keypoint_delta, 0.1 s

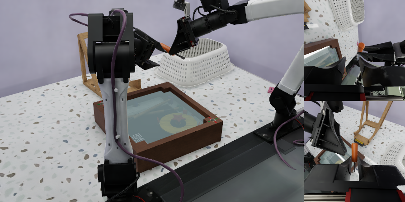R 68 437 1083, -89 43 13, 25 22 94, 20. L 21 448 1048, 54 44 71, 46 -87 19, 47. Camera 654, 0 51 86, 100 0 0

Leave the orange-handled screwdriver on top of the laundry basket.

R505504509512516524503507487 L486494471486525506470523494
